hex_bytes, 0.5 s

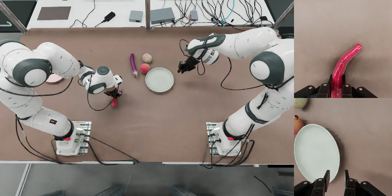R 232 1010 655, -46 89 -6, 88 46 9, 32. L -264 1108 497, 0 100 0, 99 0 -15, 19. Camera 1127, -2 92 40, 100 2 0

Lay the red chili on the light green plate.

800800800800800800A4B80780D549803809808FFF
